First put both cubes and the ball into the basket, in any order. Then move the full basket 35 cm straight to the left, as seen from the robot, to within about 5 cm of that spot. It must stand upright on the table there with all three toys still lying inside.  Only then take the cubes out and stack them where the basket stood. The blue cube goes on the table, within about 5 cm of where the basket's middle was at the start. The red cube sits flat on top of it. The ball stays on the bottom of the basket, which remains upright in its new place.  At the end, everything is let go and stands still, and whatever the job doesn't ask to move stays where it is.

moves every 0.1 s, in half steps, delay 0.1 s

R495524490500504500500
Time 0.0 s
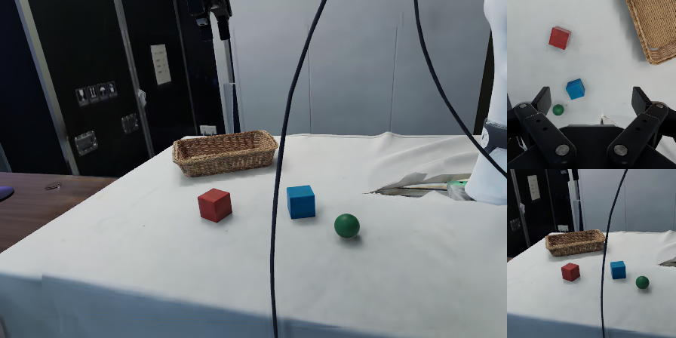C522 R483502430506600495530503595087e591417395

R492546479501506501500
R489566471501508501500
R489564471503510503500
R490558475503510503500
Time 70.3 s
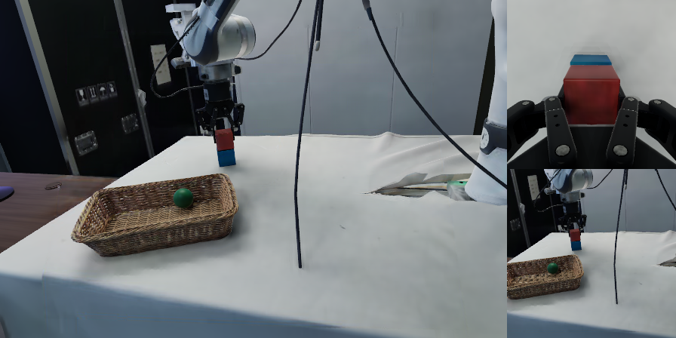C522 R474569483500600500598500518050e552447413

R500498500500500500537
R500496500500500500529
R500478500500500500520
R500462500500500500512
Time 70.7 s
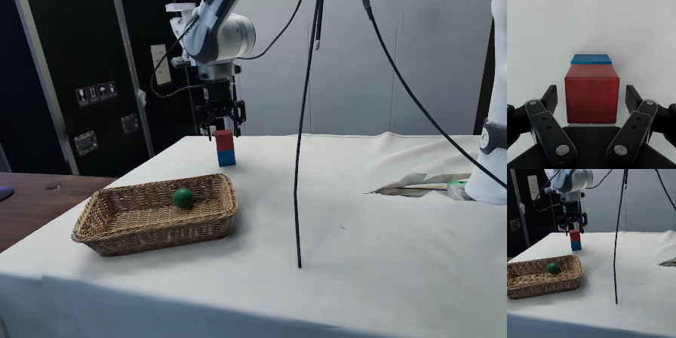C522 R474569482500600500598500518080e553446412

R501440501
R504434501
R510434501
R514438502
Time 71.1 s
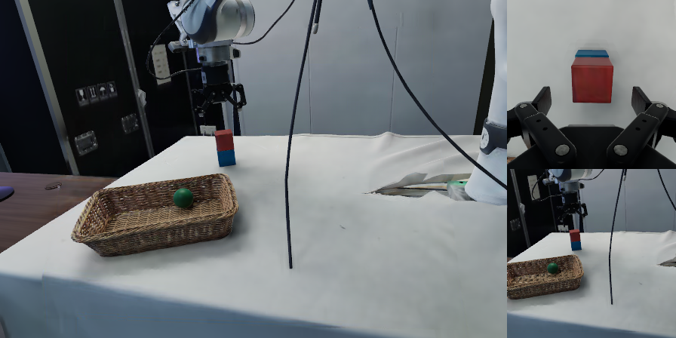C522 R474557483500600499598500518087e557442411

R526442507
R536446511
R549454512
R553462513
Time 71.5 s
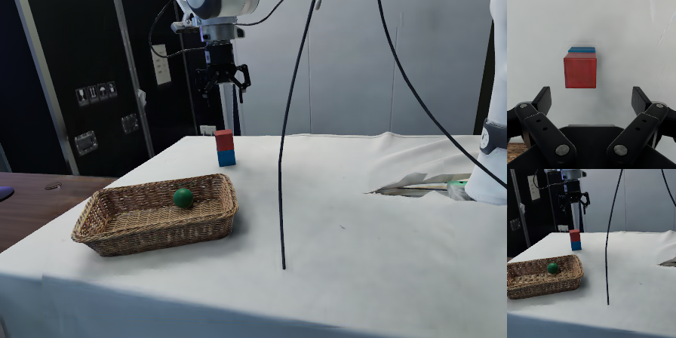C522 R479544484500600500598500518087e563435410

R552474512
R543482512
R533490508
R523492507
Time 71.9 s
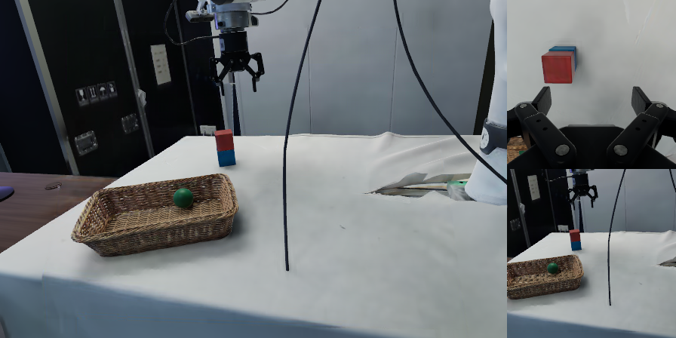C522 R489539487500600499598500518087e569430409

R519494506
R516496506
R516496506
R515498508
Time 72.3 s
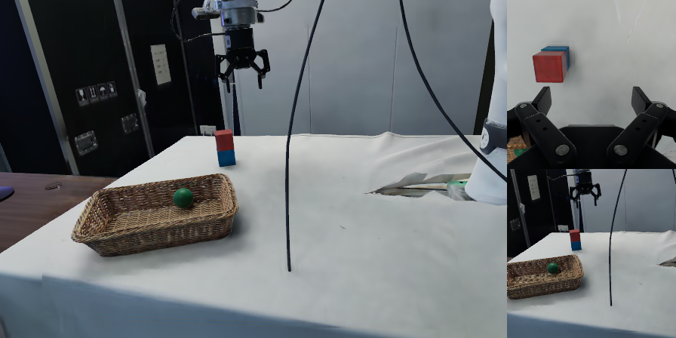C522 R493538487500600499598500518087e572428409

R513496506
R513498506
R512498505
R507500504
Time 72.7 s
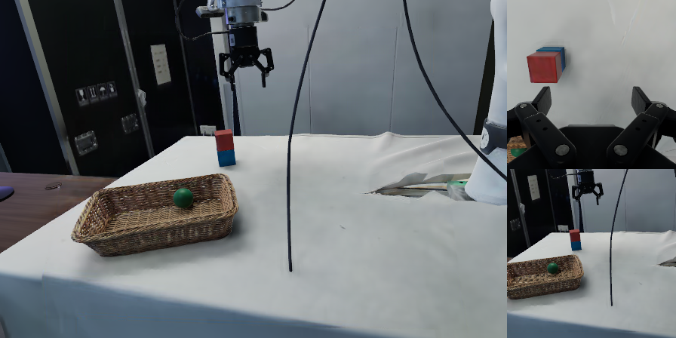C522 R495537488500600499598500518087e573427409

R503500503
hold
hold
hold
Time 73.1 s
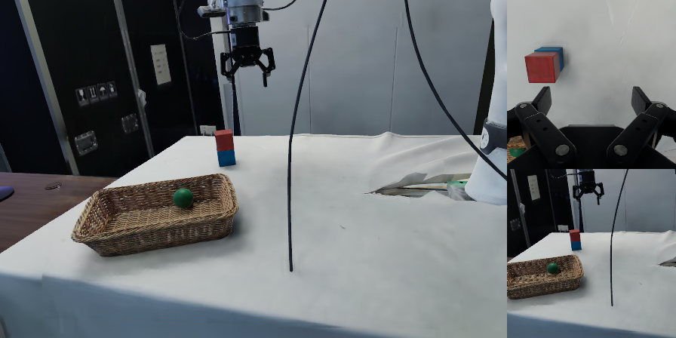C522 R496537489500600499598500518087e574427409

hold
hold
hold
hold
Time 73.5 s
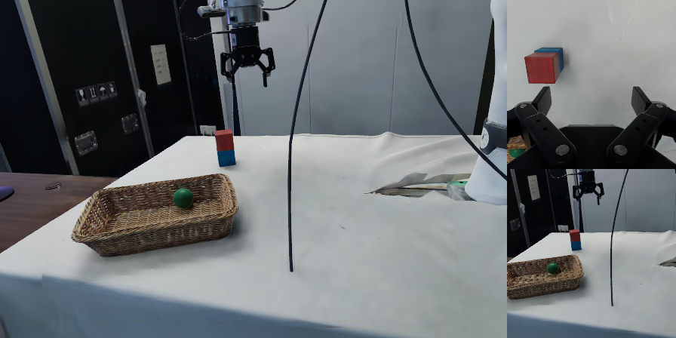C522 R496537489500600500598500518087e574427409

hold
hold
hold
hold
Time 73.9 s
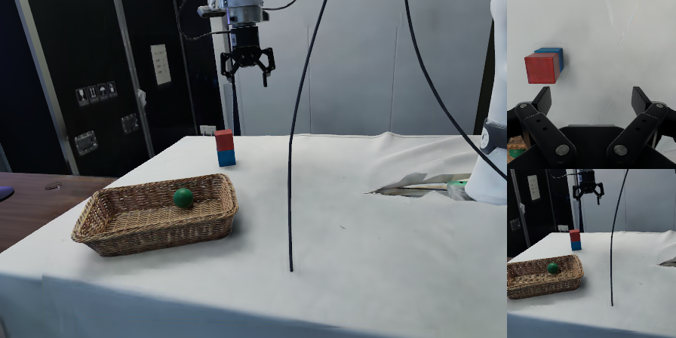C522 R496537489500600500598500518087e574427409

hold
hold
hold
hold
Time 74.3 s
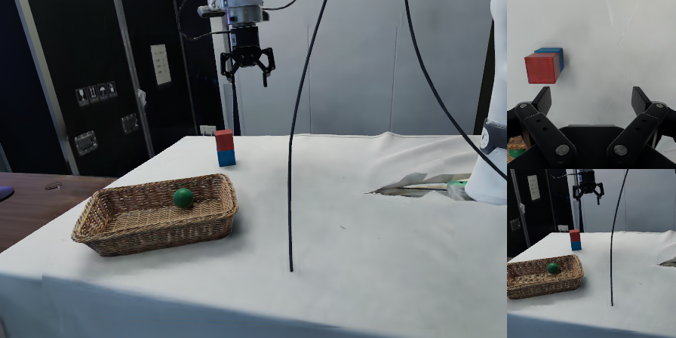C522 R496537489500600500598500518087e574427409

done
